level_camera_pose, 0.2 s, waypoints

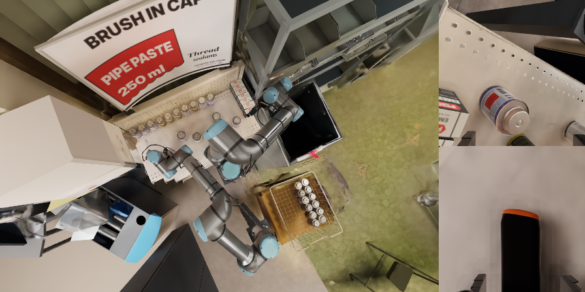R -415 1339 120, -10 99 5, 44 0 90, 71. L 198 1172 413, -52 82 -25, -50 -53 -68, 88. Camera 1365, -1 99 16, 100 1 0
R396835280490599505544500590071 L549793353448582475450447432088

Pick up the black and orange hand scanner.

R396835280491599504544500590030 L550793353
